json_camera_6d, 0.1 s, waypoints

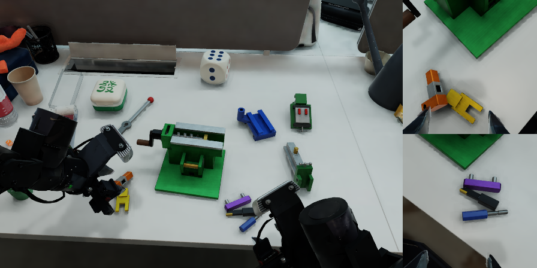R 118 178 543, -37 5 93, 85 -39 36, 51. L -174 93 613, 41 22 88, 62 64 -45, 50. Camera 616, 0 -68 -73
{"right": {"position": [0.118, 0.178, 0.543], "rotation": [-0.377, -0.920, -0.106, 0.849, -0.389, 0.358], "gripper": 0.051}, "left": {"position": [-0.174, 0.093, 0.613], "rotation": [0.669, -0.732, -0.129, 0.620, 0.644, -0.448], "gripper": 0.050}}

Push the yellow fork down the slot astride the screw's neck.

{"right": {"position": [0.118, 0.178, 0.543], "rotation": [-0.377, -0.920, -0.104, 0.848, -0.388, 0.360], "gripper": 0.050}, "left": {"position": [-0.216, 0.115, 0.600], "rotation": [0.363, -0.928, -0.081, 0.875, 0.369, -0.314], "gripper": 0.050}}
